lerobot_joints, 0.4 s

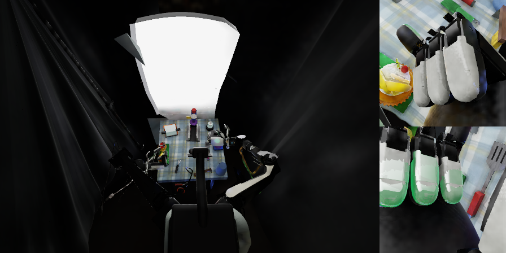R joints -38 -60 81 -75 59 -86, 516 -145 116, 62 15 -77, 22 -97 -1, 37, tips 49 108 69, 59 53 81, 27 85 -5, 45 78 -12, 57 80 -32. L joints 87 -42 57 -139 77 -20, 359 218 144, 90 -17 -40, -31 -89 -33, 31, tips 37 -102 73, 40 -48 79, 18 -76 6, 34 -76 -8, 49 -75 -21. Camera -171 38 1256, 55 -1 -84, -1 -100 0
{"right_j1.pos": -38.4, "right_j2.pos": -60.1, "right_j3.pos": 80.7, "right_j4.pos": -75.1, "right_j5.pos": 59.0, "right_j6.pos": -85.8, "right_grip.pos": 39, "right_thumb_x.pos": 49.1, "right_thumb_y.pos": 108.5, "right_thumb_z.pos": 69.4, "right_index_x.pos": 59.2, "right_index_y.pos": 52.9, "right_index_z.pos": 80.9, "right_middle_x.pos": 27.1, "right_middle_y.pos": 84.9, "right_middle_z.pos": -4.5, "right_ring_x.pos": 45.0, "right_ring_y.pos": 78.1, "right_ring_z.pos": -12.1, "right_little_x.pos": 56.5, "right_little_y.pos": 80.5, "right_little_z.pos": -31.7, "left_j1.pos": 86.9, "left_j2.pos": -42.4, "left_j3.pos": 57.2, "left_j4.pos": -138.6, "left_j5.pos": 76.6, "left_j6.pos": -19.9, "left_grip.pos": 32, "left_thumb_x.pos": 36.8, "left_thumb_y.pos": -101.6, "left_thumb_z.pos": 73.4, "left_index_x.pos": 40.1, "left_index_y.pos": -48.3, "left_index_z.pos": 79.5, "left_middle_x.pos": 18.4, "left_middle_y.pos": -76.0, "left_middle_z.pos": 5.5, "left_ring_x.pos": 33.6, "left_ring_y.pos": -75.5, "left_ring_z.pos": -7.9, "left_little_x.pos": 48.5, "left_little_y.pos": -75.3, "left_little_z.pos": -21.1}

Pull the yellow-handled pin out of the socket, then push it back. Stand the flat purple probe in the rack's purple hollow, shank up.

{"right_j1.pos": -24.3, "right_j2.pos": -62.6, "right_j3.pos": 85.0, "right_j4.pos": -91.1, "right_j5.pos": 69.2, "right_j6.pos": -74.4, "right_grip.pos": 36, "right_thumb_x.pos": 49.1, "right_thumb_y.pos": 108.7, "right_thumb_z.pos": 69.4, "right_index_x.pos": 59.2, "right_index_y.pos": 52.8, "right_index_z.pos": 81.0, "right_middle_x.pos": 27.1, "right_middle_y.pos": 84.9, "right_middle_z.pos": -4.5, "right_ring_x.pos": 45.0, "right_ring_y.pos": 78.1, "right_ring_z.pos": -12.1, "right_little_x.pos": 56.5, "right_little_y.pos": 80.5, "right_little_z.pos": -31.7, "left_j1.pos": 79.7, "left_j2.pos": -39.7, "left_j3.pos": 57.7, "left_j4.pos": -133.7, "left_j5.pos": 69.6, "left_j6.pos": -16.7, "left_grip.pos": 29, "left_thumb_x.pos": 36.7, "left_thumb_y.pos": -101.8, "left_thumb_z.pos": 73.4, "left_index_x.pos": 40.1, "left_index_y.pos": -48.1, "left_index_z.pos": 79.6, "left_middle_x.pos": 18.4, "left_middle_y.pos": -76.0, "left_middle_z.pos": 5.5, "left_ring_x.pos": 33.6, "left_ring_y.pos": -75.5, "left_ring_z.pos": -7.9, "left_little_x.pos": 48.5, "left_little_y.pos": -75.3, "left_little_z.pos": -21.2}
